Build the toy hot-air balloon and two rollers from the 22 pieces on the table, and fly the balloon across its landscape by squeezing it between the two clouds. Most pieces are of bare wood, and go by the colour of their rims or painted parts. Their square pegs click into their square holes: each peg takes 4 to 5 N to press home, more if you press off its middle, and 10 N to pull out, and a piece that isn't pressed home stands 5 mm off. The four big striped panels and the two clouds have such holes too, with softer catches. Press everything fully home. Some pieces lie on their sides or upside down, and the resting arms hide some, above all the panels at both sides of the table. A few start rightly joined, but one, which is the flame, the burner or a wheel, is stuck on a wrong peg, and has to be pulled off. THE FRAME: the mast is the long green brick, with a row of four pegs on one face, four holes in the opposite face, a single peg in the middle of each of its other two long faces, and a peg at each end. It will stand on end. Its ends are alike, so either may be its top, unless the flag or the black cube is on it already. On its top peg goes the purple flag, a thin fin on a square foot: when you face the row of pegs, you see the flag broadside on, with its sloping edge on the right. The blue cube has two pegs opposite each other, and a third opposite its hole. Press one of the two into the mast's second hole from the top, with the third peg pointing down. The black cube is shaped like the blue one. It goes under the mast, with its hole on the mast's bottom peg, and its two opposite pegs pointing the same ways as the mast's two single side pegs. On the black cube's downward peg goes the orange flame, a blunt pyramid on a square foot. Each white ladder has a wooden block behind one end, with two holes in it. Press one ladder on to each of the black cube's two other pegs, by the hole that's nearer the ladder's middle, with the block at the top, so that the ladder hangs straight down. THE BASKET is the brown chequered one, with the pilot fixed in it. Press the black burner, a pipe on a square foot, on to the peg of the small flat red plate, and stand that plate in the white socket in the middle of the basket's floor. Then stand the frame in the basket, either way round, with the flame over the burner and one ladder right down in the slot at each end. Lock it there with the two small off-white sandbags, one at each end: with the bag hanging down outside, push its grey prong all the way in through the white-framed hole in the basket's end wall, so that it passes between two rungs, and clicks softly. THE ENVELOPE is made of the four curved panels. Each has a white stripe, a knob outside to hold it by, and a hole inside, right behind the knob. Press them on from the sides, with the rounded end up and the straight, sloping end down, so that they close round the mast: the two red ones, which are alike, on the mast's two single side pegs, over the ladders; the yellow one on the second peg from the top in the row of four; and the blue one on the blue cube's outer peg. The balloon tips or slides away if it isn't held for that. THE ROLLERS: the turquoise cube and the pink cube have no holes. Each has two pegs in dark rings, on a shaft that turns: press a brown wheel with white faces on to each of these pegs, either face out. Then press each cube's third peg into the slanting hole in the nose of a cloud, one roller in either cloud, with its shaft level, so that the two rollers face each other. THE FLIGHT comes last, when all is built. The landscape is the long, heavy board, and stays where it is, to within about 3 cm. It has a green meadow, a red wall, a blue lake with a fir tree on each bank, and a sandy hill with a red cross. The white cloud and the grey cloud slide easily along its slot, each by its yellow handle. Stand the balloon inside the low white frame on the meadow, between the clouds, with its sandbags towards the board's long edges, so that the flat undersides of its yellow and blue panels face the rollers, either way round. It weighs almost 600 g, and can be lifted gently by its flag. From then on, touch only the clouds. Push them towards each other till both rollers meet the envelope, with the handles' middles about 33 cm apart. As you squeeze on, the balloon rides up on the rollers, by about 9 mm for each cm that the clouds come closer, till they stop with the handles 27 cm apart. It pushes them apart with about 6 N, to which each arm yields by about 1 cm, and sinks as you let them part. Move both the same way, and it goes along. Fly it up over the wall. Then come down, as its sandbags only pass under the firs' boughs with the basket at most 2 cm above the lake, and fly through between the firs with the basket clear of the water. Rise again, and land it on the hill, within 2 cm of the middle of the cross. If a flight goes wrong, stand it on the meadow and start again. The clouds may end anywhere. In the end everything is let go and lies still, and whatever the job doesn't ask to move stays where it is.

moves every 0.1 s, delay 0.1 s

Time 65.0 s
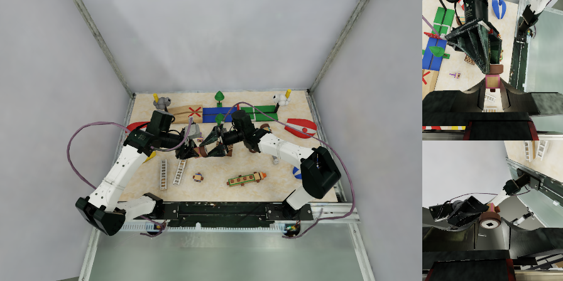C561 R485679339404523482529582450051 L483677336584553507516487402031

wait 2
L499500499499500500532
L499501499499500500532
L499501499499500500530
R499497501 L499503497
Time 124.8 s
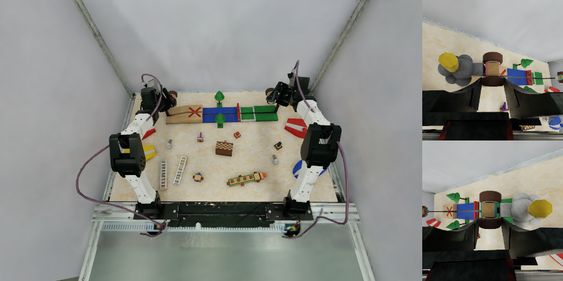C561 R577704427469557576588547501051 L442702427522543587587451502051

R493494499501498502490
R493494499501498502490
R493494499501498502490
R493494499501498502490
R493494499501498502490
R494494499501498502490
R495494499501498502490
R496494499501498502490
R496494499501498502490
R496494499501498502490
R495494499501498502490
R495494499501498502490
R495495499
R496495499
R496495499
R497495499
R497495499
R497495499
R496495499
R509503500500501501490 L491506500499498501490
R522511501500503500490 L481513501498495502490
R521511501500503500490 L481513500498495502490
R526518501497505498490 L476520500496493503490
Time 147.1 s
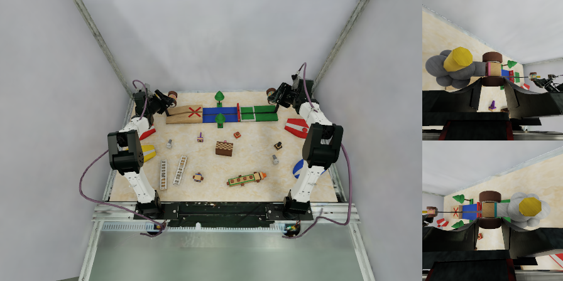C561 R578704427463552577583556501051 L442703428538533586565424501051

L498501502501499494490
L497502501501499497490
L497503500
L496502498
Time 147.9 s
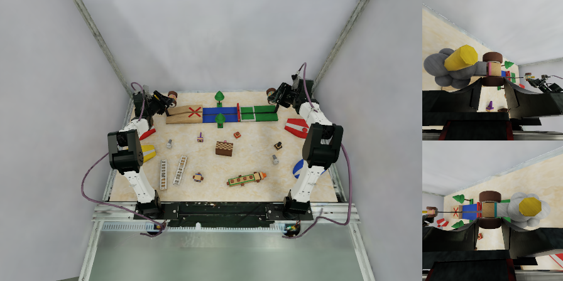C561 R578704427463552577583556502051 L441703427539530587561420500051

L498497501
L500498501
L502500501
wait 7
R510506501498503499490 L491506502498496502490
R521513501497506498490 L482512503497493503490
R531520502495510496490 L472518505495489504490
R540527502493513494490 L463525506494486505490
R550533503492516492490 L454531507492482506490
R560540504491519491490 L445537508491479507490
R559540503491519491490 L445537508491479507490
R558539503491519491490 L446537508491479507490
R558539503491519490490 L446537508491479507490
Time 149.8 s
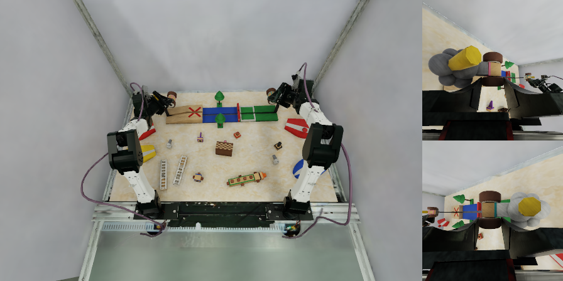C561 R578704427463552577582557501051 L441703427539530587561420500051

R558539503491519490490 L446537508491479507490
R539527502494512493490 L464525505494486505490
R519514501496506496490 L482513503496492503490
R508507501498502498490 L492506502498496502490
R497499500500499500490 L502498501500500501490
L501499501
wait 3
R500500500500500500522 L500499501499499501522
R500500500500500500522 L500499501500499501522
R500500500500500500521 L500499501500499501521
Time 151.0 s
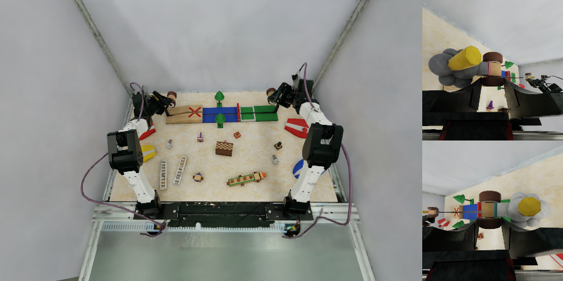C561 R579704427464552577583556500070 L440703428538530587561421501069

R498500500
R497500500
R498500500
R498500500
R498500500
R498500500
R498500500
R498500500
R498500500
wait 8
R508491496 L493496495
R516481492 L485490489
R521472488 L478485484
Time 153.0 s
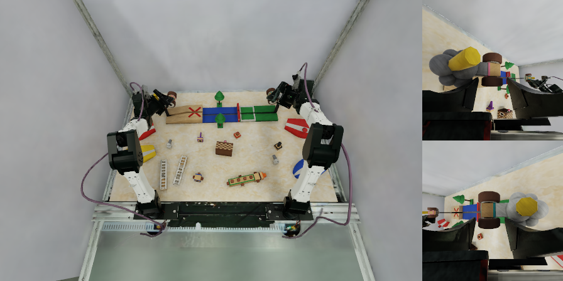C561 R579705426464553577582557500072 L440702427538530587561421501071

R526461486501499499500 L474481480
R519459480503493495500 L473478473498499503500
R508461474505487492500 L478479468495498507500
R496470475505485493500 L494483471496501506500
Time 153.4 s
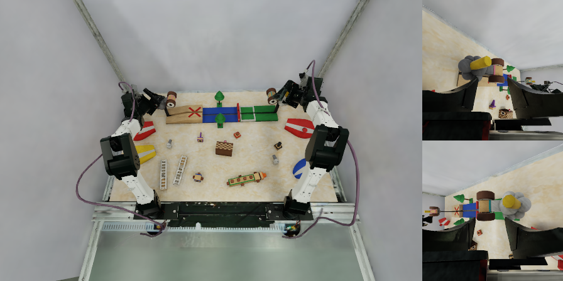C561 R587698422465554576584554501072 L423698424524534591565425511072

R478480474505481494500 L520473466498505506500
R467488474505479494500 L534467462500505507500
R465495475504480494500 L539469462500506506500
R458501470503477494500 L538472473502508504500
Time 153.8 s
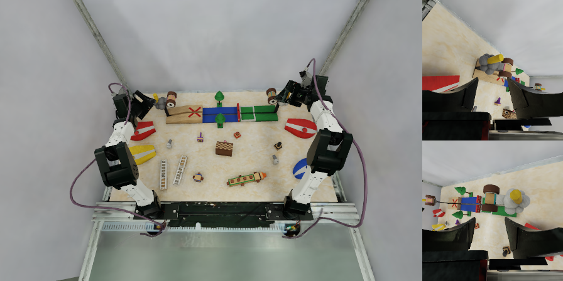C561 R582694417458554573587547515072 L419693414512542590571433522072

R457504467503476493500 L533481485503510500500
R466503472503480495500 L531494493501511497500
R464502470504479494500 L532498495501512496500
R463502470505478494500 L533495496502513495500
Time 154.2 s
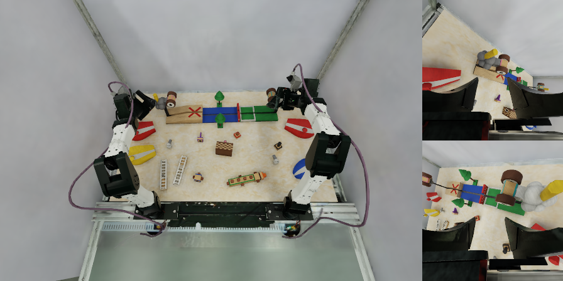C561 R572696411450556566586540531072 L420689411508543590573436524072

R468501473504481495500 L533493497503514495500
R464502471503480495500 L534492498504514495500
R463502470504479494500 L535492498504514495500
R468503472502482495500 L535491498504514495500
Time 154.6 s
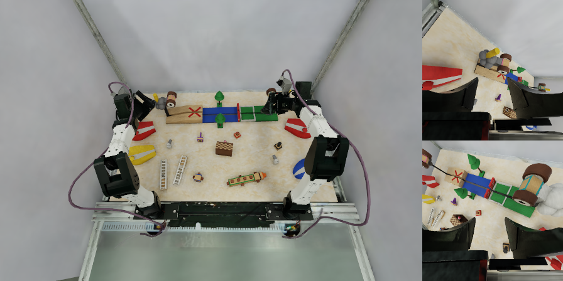C561 R563698405444558559583532546072 L420690411508543590573436524072

R465504469502480495500 L534491498504514495500
R464504468503479494500 L534491498504514495500
R471504472502482495500 L534491498504514495500
R467505469502481494500 L534490499504514495500
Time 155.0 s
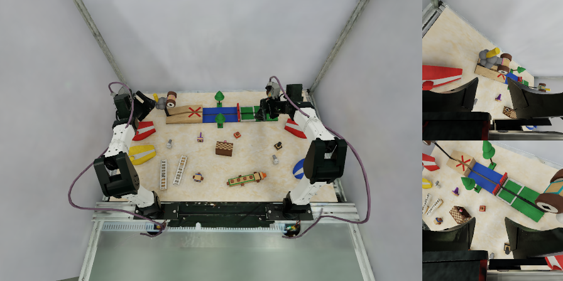C561 R553700398439561551575525561072 L420690411508544590573437524072

R467505468503480494500 L534490499505514495500
R473506472502483495500 L534490499505514495500
R470507469502482494500 L535490499505514495500
R470507470502481492500 L535490499505514495500
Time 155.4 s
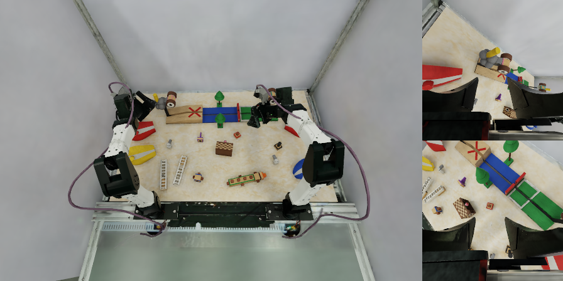C561 R543701392435563542565518573072 L420690411508544590573437525072

R475507473501484493500 L534490499505514495500
R471507470502482493500 L534490499505514494500
R472508469502482492500 L534490499505514494500
R478507473502485493500 L535490499505514495500
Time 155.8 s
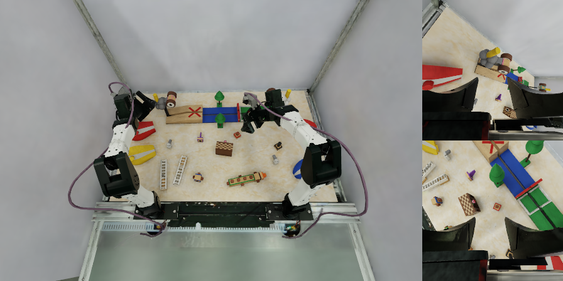C561 R534703386433567533553511584072 L419690411508544590573437525072

R474508470502483492500 L535490499505514495500
R473509469502482492500 L534490499505514495500
R479507473501485493500 L534490499505514495500
R475509470501483492500 L534490499505514495500
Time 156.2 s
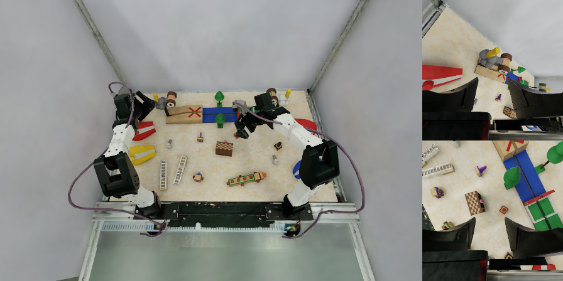C561 R524705379433570525539505592072 L419690411508544590573437525072

R475511471501483491500 L535490499505514495500
R480510476501486492500 L534490499505514494500
R482516479500486493500 L534490499505514494500
R488521486500488494500 L534490499505514495500
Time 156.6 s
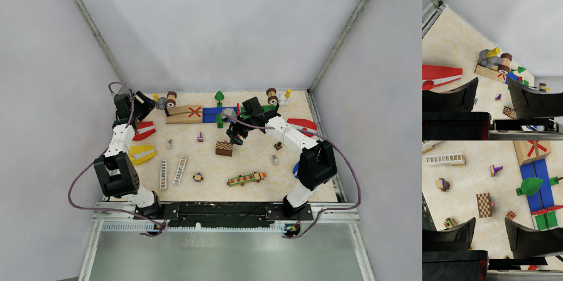C561 R516707372435574517525499597072 L419690411508544590574437525072

R491525489499489494500 L535490499505514495500
R493525490498491494500 L534490499505514495500
R495525490497494496500 L534490499505514495500
R498523492497496497500 L534490499505514495500
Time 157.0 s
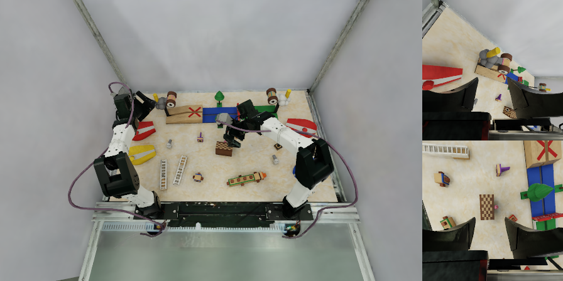C561 R514711371437577514517496598072 L419690411508544590574437525072

R500523494497498498500 L535490499505514495500
R499521496497498499500 L534490499505514495500
R498521496497498499500 L534490499505514494500
R498521496497498499500 L534490499505514494500
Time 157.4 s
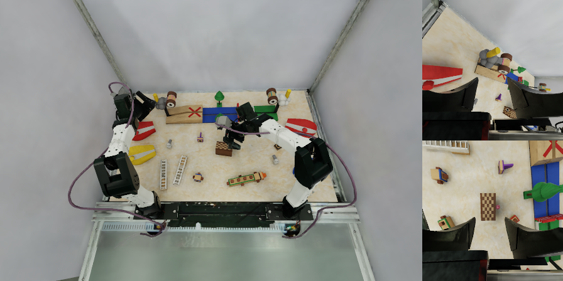C561 R514714370438577514517496599072 L419690411508544590574437525072

R498521496497498499500 L535490499505514495500
R499518496497498499500 L534490499505514495500
R499515496497498500500 L534490499505514495500
R499512496497499500500 L534490499505514495500
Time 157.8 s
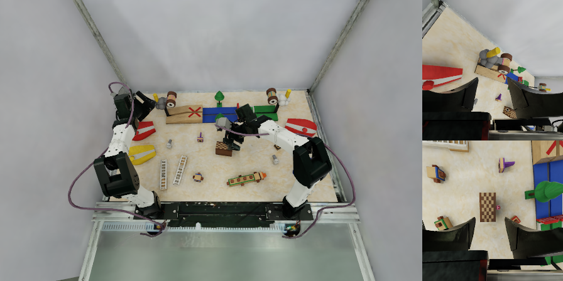C561 R514717370438577513516496599072 L419690411508544590574437525072

R499511495497499500500 L535490499505514495500
R499510495497499499500 L534490499505514495500
R499510495496499499500 L534490499505514494500
R499510494496499499500 L534490499505514494500
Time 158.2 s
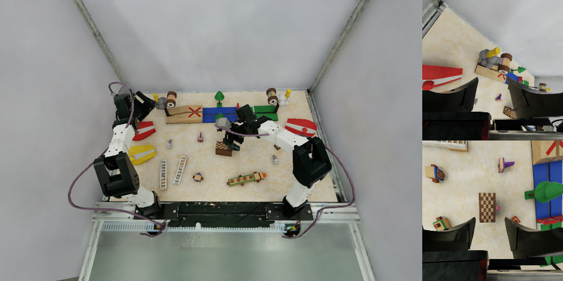C561 R514717371438577514516495599072 L419690411508544590574437525072

R499509494496499499500 L535490499505514495500
R499510494496499499500 L534490499505514495500
R499509494496499499500 L534490499505514495500
R499510494496499499500 L534490499505514494500
R499509494496499500500 L535490499505514494500
R499509494496499500500 L534490499505514495500
R499509494496498500500 L534490499505514495500
R500500500500500500500 L500500500500500500500
hold
L503499500
L516495502502507497500
R499500498 L527493504504511496500
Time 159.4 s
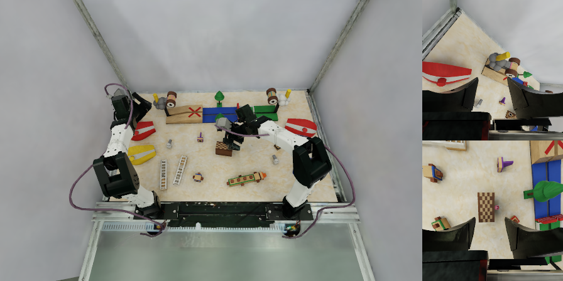C561 R514717371438577515517494598072 L412692410497547588573441534072

R499500498 L527492504504511496500
L526492504504511496500
R499501495497499500500 L526492504504511496500
R498502492496498500500 L526492504504511495500
R498503489494497500500 L526492504504511495500
R498503489494497500500 L525492504504511495500
R497502490494497501500 L526492504504511495500
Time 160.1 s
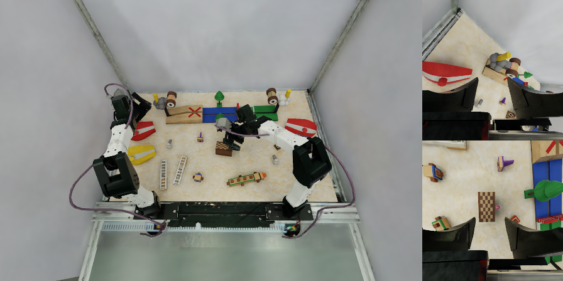C561 R514718370439578514517496599072 L412692410497547588573441534072

R496501493495497501500 L526492504504511495500
R496501494496497501500 L527492504504511495500
R496501495497498501500 L527492504504511495500
R496500496497498501500 L527492504504511495500
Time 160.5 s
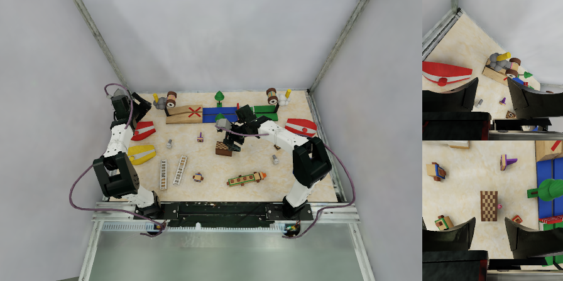C561 R515718369439578512516497599072 L412692410497547588573441534072

R496500496497498501500 L526492504504511495500
R496500496497498501500 L526492504504511495500
R496500496497498501500 L524492504504510496500
R496500496497498501500 L523492503504510496500
R496500497498498501500 L523492503504510496500
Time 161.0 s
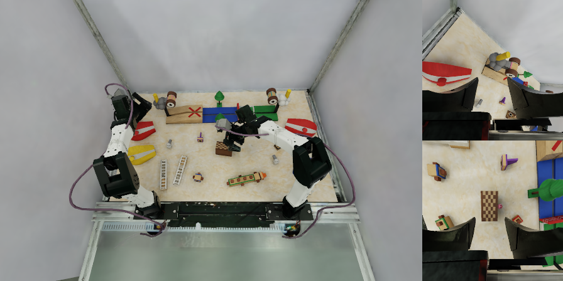C561 R514718369439578511516498599072 L413692410498547588574441533072

R496500499 L522492503504510496500
R497500499 L522492503504510496500
R498500500 L522492503504510496500
R498500500 L522492503504510496500
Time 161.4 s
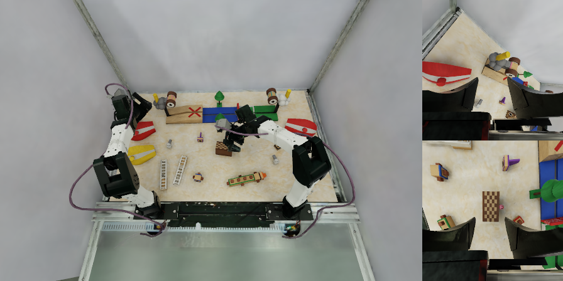C561 R514718368438578510515500599072 L413692410498547588574441533072

R498500500 L522492503504510496500
R498500500 L520492503504509496500
R498500500 L515493503503507497500
R498500500 L509495502502505497500
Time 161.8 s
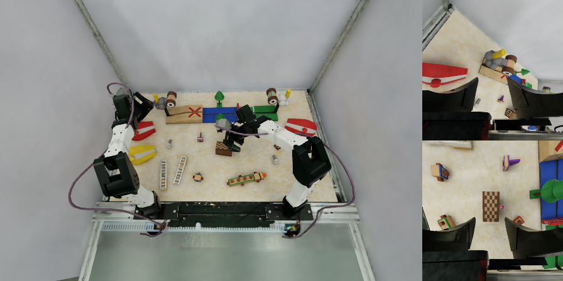C561 R514718368438578510515500599072 L417691411504545589574439528072

L506496501502503498500
L505496501502502498500
L504497501502502498500
L504497501
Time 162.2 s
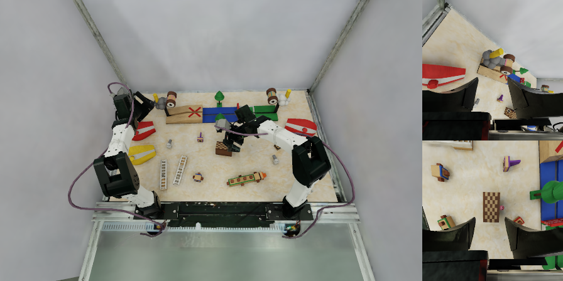C561 R514718368438578509514500599072 L418691411505545589574439527072

L504498500
L504498500
L504498500
L504499500
L504499500
L504499500
L504499500
L504499500
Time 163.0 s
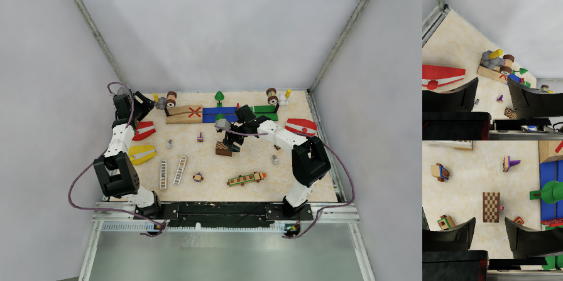C561 R514718368438578509514500599072 L418691411505544590574438526072

L504499500
L503500499
hold
hold
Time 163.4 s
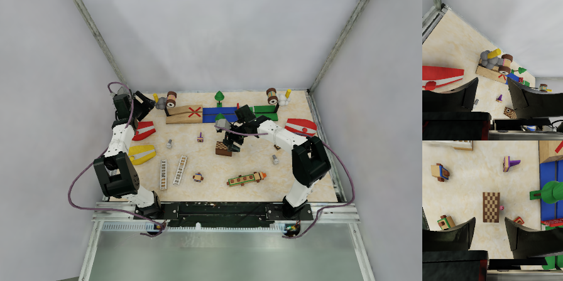C561 R514718368438578509514500599072 L418690411507543590574437525072

hold
hold
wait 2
R500500501
R501500502
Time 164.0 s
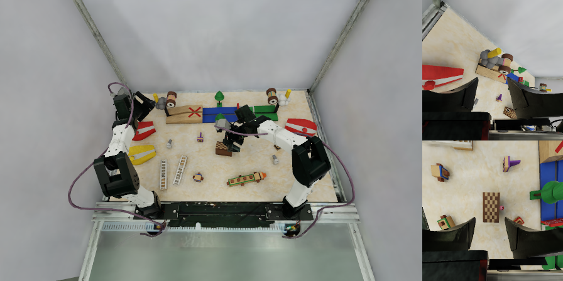C561 R514718368438578509514500599072 L419691411507544590574437525072

R501500502
hold
hold
hold
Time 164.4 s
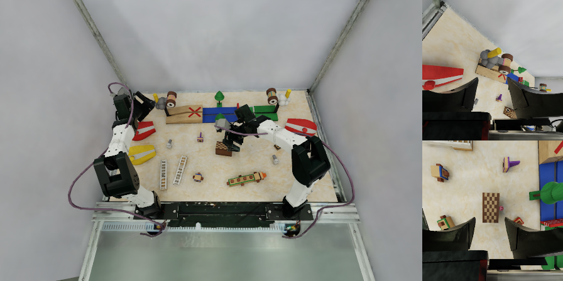C561 R513718368438578509514500599072 L419691411507544590573437525072

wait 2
R501509501500501499500
R501516501
R501522501
R502520501
R503521498
R503519498
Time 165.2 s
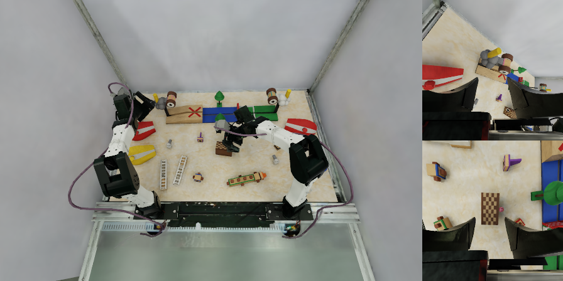C561 R513722369438578509514500599072 L419691411507544590573437525072

R503519498
R503520498
R503518498
R503517498
